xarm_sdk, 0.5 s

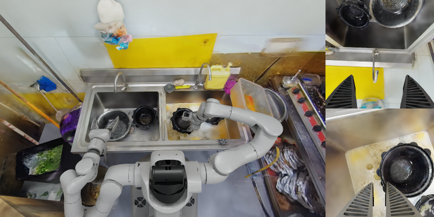R 374 -174 223, 13 15 -98, 96 -26 9, 28. L 326 337 464, 93 0 -37, -1 100 -4, 119. Camera -133 26 1339, 51 -1 -86, -1 -100 1
right.set_servo_cartesian([373.7, -173.8, 223.1, 174.8, -10.1, 75.7])
right.set_gripper_position(197)
left.set_servo_cartesian([325.5, 337.4, 463.9, -173.8, 68.5, -173.5])
left.set_gripper_position(842)

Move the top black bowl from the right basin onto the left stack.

right.set_servo_cartesian([387.0, -162.4, 187.8, 174.9, -5.7, 83.0])
right.set_gripper_position(211)
left.set_gripper_position(841)
